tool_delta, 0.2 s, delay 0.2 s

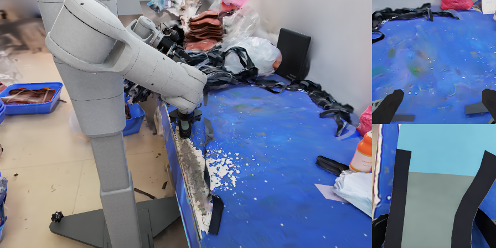R -9 672 1073, -6 84 55, 99 0 11, 82. L 16 417 1206, 82 55 -11, -13 0 -99, 82. Camera 683, 0 54 84, 100 0 0

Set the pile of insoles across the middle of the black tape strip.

R501500500500500500460
